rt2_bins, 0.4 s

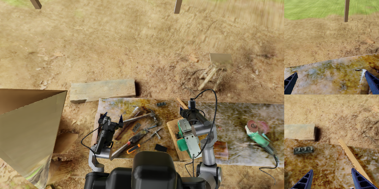R 515 -275 200, 75 19 -64, 19 -98 -7, 59. L 439 225 205, 95 -13 -27, -14 -99 -1, 103. Camera 73 20 1327, 43 1 -91, 4 -100 1

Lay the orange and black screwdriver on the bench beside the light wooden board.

0 105 163 127 140 150 100 146 128 128 128 128 128 128 0
